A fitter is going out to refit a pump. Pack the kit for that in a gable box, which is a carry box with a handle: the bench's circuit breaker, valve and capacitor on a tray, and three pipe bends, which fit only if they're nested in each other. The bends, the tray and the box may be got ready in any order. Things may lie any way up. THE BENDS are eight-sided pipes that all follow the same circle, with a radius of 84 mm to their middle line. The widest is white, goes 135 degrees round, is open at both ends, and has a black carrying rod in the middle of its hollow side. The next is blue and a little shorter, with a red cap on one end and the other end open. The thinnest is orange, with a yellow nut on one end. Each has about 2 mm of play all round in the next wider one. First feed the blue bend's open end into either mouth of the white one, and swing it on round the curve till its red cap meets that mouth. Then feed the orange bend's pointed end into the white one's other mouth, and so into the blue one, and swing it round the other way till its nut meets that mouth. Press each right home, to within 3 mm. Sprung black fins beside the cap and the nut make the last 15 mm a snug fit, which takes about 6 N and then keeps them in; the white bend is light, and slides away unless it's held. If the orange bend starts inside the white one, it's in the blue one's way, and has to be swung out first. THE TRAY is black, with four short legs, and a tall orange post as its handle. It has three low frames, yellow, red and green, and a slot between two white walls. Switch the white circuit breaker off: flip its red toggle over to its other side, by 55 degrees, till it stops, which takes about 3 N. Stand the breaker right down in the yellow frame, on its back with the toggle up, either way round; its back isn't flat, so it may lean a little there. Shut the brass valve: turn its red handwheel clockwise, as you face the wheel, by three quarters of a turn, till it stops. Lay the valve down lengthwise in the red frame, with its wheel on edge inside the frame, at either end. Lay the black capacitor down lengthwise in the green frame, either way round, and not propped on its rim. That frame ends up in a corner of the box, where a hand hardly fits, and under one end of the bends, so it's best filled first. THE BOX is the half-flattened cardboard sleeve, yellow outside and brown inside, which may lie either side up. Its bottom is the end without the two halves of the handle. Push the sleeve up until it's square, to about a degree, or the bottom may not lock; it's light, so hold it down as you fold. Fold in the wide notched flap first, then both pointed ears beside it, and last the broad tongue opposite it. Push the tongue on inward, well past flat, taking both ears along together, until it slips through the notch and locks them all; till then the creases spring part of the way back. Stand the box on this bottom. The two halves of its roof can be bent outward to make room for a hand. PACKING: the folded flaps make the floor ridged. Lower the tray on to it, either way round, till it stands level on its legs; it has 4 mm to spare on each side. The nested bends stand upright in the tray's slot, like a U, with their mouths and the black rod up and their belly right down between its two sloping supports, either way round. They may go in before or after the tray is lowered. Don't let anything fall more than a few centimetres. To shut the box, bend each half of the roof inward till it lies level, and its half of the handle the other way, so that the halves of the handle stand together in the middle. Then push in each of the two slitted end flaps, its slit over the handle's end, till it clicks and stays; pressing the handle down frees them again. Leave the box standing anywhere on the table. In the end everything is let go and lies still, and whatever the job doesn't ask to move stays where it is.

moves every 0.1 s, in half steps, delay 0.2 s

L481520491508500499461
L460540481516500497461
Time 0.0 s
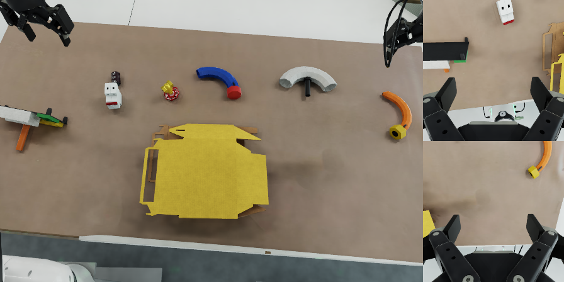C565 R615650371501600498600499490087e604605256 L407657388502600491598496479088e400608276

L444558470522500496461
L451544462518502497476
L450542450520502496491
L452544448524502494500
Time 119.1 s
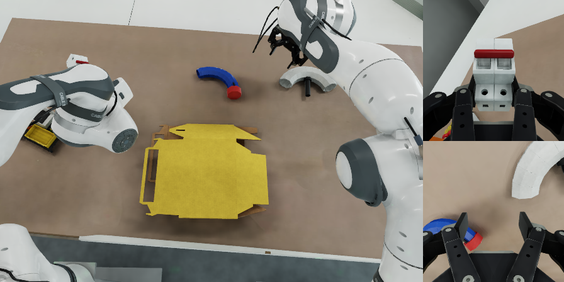C565 R562716425480598503576517438070e588638304 L404697399444530577574559530039e387607268

R582528524494516476500 L463524437502472470490
R574526520494514478500 L465526432502472468490
R567522517494514480500 L464530427503468466490
R561518515494514480500 L458534421507462461490
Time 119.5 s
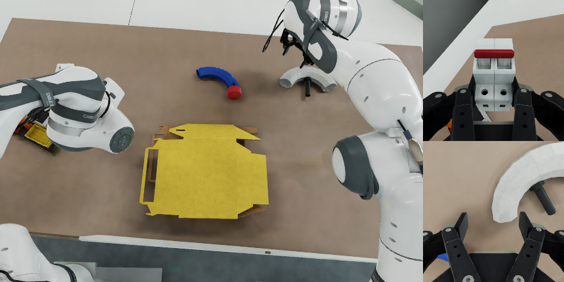C565 R574720428490599502573509433070e589643308 L397699392438534570576548544039e383607266

R557516514495512482500 L455536415509460461490
R545514509495510486500 L455536413509458463490
R535510505495508488500 L453536413509456463490
R528508502495508490500 L455534413511456465490e430522477
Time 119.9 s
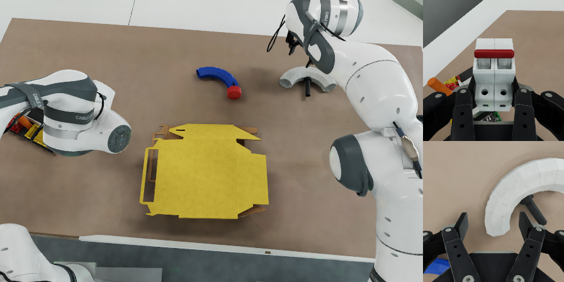C565 R579722430495600501571504430070e589646310 L392702385433539563574535557039e378608264

R526506500495506490500 L455534413511456465490e428522477
R526504498497506490500 L457538413512456467490
R528506498497506492500 L459542413512456467490
R526506498497506492500 L462548423510460471490
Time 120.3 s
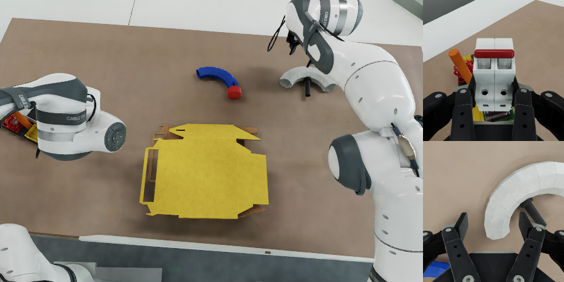C565 R580722431496600500571503430070e590648311 L383706374426545550562517577039e373609262

R526506498497506492500 L463552435508466473490
R526506498497506492500 L466558450502476480490
R526506498497506492500 L471558462499486486490
R526506498497506492500 L484552471497492488490
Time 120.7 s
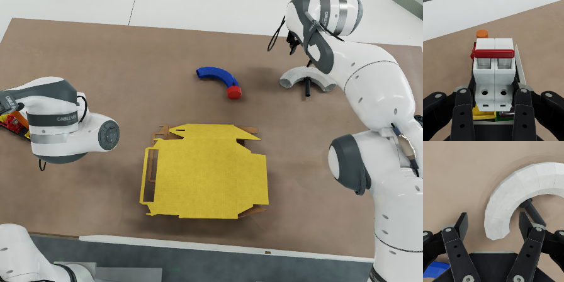C565 R580722431496600500571503430070e590648311 L376711367423549540548504588039e370611261

R520506496498506494500 L489548483497498490490
R512504497498504496500 L491542491498500494490e493504511
R504502498 L492538497
L496536496
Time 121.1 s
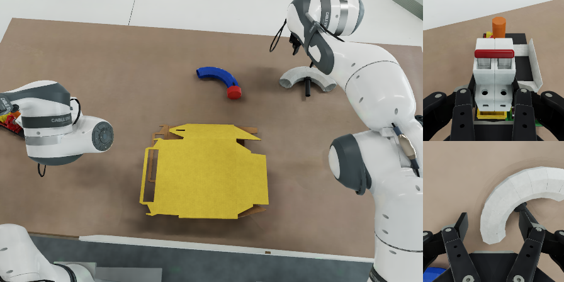C565 R583723431499600500570501428070e590648311 L372716364423552536543502590039e368611261

L502532498
L504530500
L502530502
L500530502
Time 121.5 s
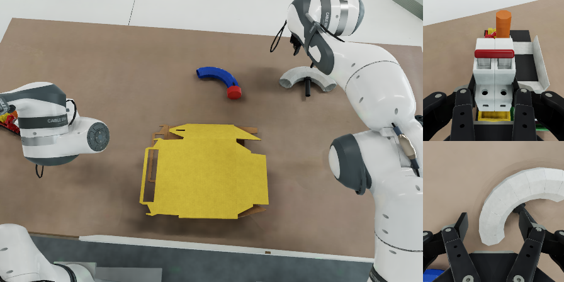C565 R584723431499600500569500428070e590648311 L370719364424554535543502590039e368612261

L502526500
L504522500
L508518499
L508516499
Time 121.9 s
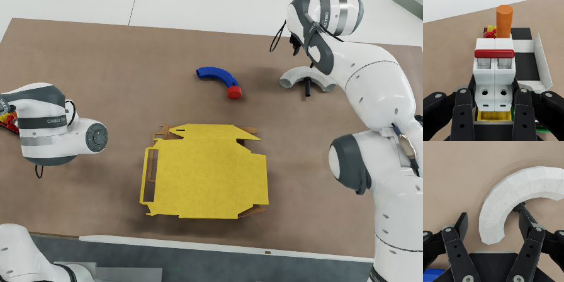C565 R583723430500600500569500428070e590649311 L369721364424554535543502590039e368611262

L508514499
L508514499
L508514499
L508514499
L508514499
L506514500
L504510500
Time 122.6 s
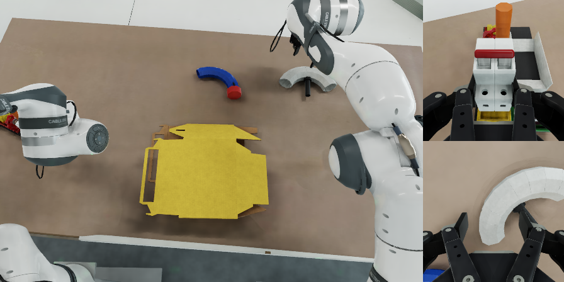C565 R583723431499600500569500428070e590649311 L369722364424554535543502590039e369611263

L500506500
hold
hold
hold
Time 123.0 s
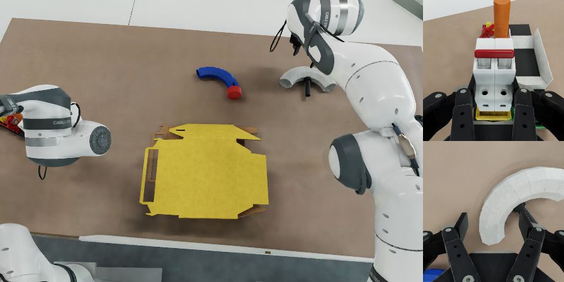C565 R583723431499600500569500428070e590649311 L370723364423554536544503590039e371611264

hold
L500502500
L502504498498498496490
L502504498
L502506498
L502508498
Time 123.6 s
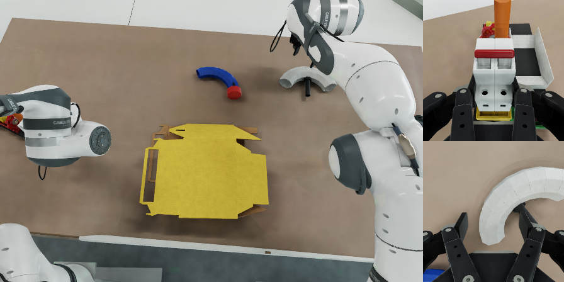C565 R583723431499600500569500428070e590649311 L370724364424554536544503590039e371611264

L504510498
L504512498
L502514498
L502516500
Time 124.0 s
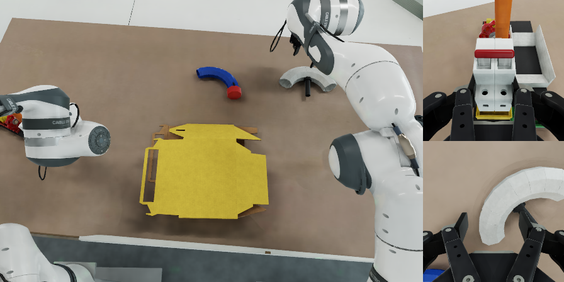C565 R583723431499600500569500428070e590649311 L370725364424555535544502590039e371611265

L502518500
L500518500
L500518502
L500514502
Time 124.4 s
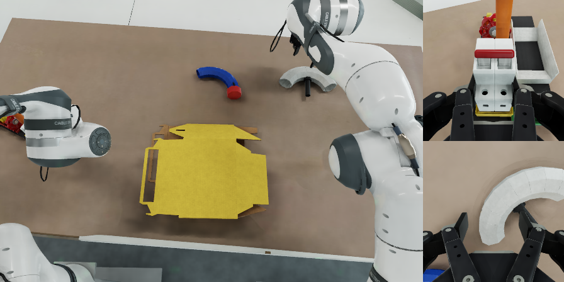C565 R583723431499600500569500428070e590649311 L370728363425556535543502590039e373610266

L502510502
L502504502
hold
hold
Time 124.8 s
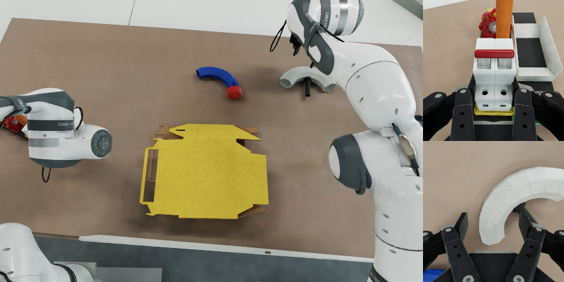C565 R583723431499600500569500428070e590649311 L370730363424555535543503590039e376610268

hold
hold
hold
hold
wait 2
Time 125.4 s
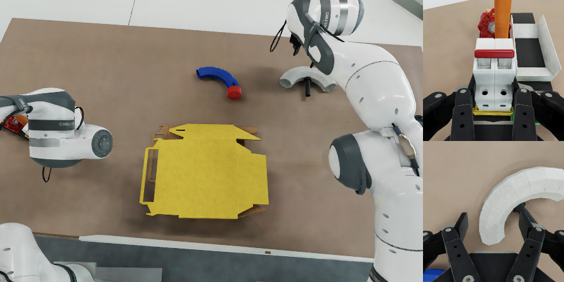C565 R583723431499600500569500428070e590649311 L370730364424555535543503590039e376609268

hold
hold
hold
hold
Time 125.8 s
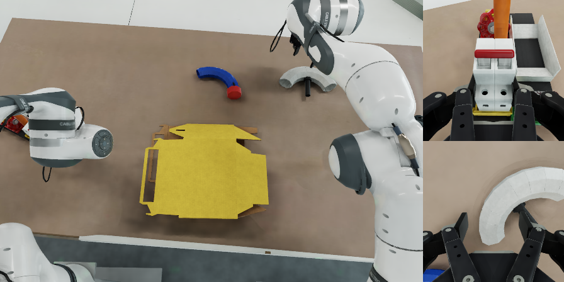C565 R583723431499600500569500428070e590649311 L370730364424555535544503590039e377609268

hold
L500500498498498498514
L500500498498498498508
L500500498498498498508
L500502498498500498505
L502504494
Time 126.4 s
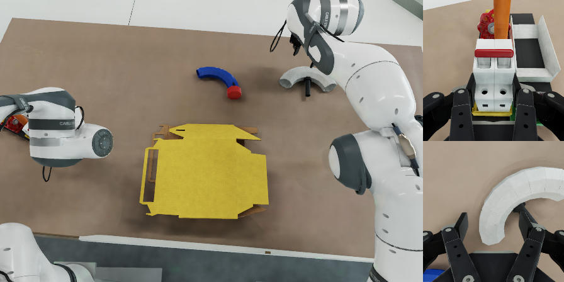C565 R583723431499600500569500428070e590649311 L370729364424555535543502590045e377609268

L501506492
L501506492
L501506492
L501506492
L501506492
L501506492
L500506494
L517478487
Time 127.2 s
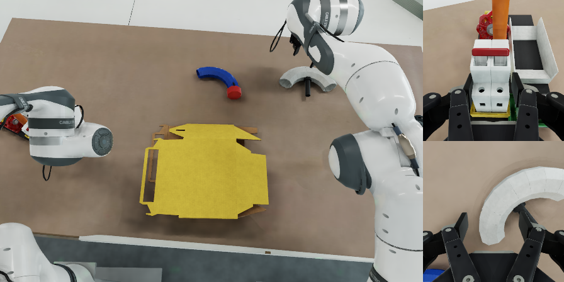C565 R583723431499600500569500428070e590649311 L370729364424555535543502590047e377609268

L535450479
L551420480494504498500
L561396481491506493500
L562374491483512485500
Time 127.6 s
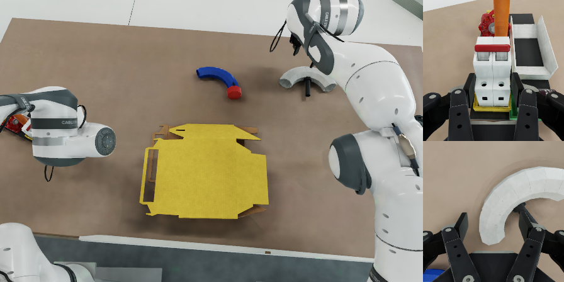C565 R583723431499600500569500428070e590649311 L373727363423554534543504590047e376609268

L560358501476516480500e361554438
L569360513472518474527e379552461
L580368520470520472527
L586402524474520476527
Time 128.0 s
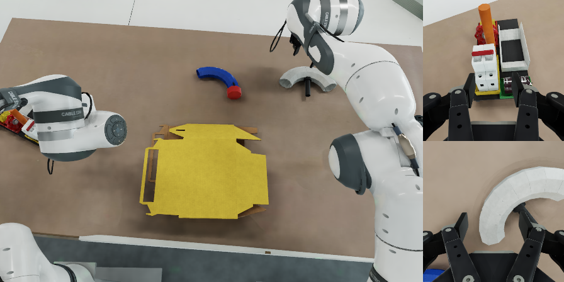C565 R583723431499600500569500428070e590649311 L385711363426559533548512587047e369611263

L584428524479518482515
L582450524481516489500
L553464516486510495500
L550474522486510497500
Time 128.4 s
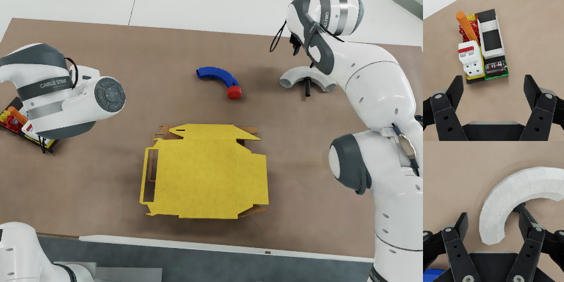C565 R583723431499600500569500428070e590649311 L399698367439572532560516579074e362614264

L552480528484510497500
L565482535482512495500
L551482534486508497500e541490537
L553484538488508497500e547488537
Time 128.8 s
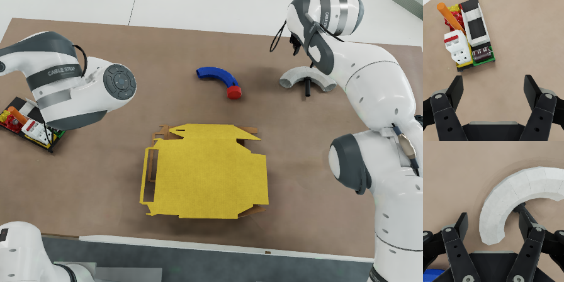C565 R583723431499600500569500428070e590649311 L411696368445578530566519572074e365614268

L559486538488510495500
L569488541485514493500
L549486536488510495500
L549486538488510497500
